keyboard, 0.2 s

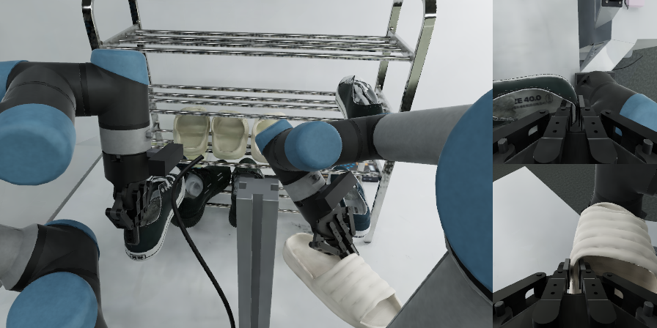R 207 521 435, 54 74 -39, -67 10 -74, 9. L -197 423 403, -5 97 -25, -11 -26 -96, 6. Camera 693, 0 57 82, 100 0 0

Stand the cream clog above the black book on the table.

R> a14 f33 w8 i7 e18 j3 x9 L> x6
